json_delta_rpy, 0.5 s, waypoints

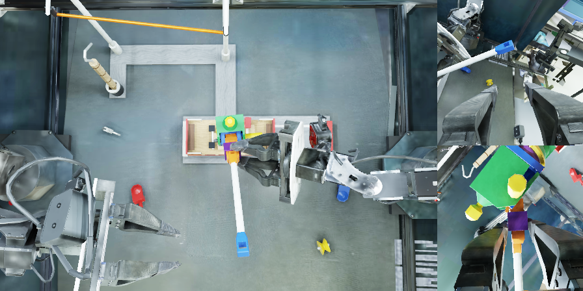R 35 -17 253, 25 89 -39, -73 -9 -68, 22. L -98 72 401, -12 -95 -30, -89 -3 45, 30. Camera -3 4 857, 8 2 -100, 1 -100 -2

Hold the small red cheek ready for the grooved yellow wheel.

{"right": {"position": {"x": 0.1, "y": -0.3, "z": -1.1}, "rotation": {"roll": -0.2, "pitch": 0.2, "yaw": -0.1}, "grip": 0.57}, "left": {"position": {"x": 0.1, "y": 0.0, "z": -0.2}, "rotation": {"roll": -0.1, "pitch": -0.1, "yaw": 0.0}, "grip": 0.51}}
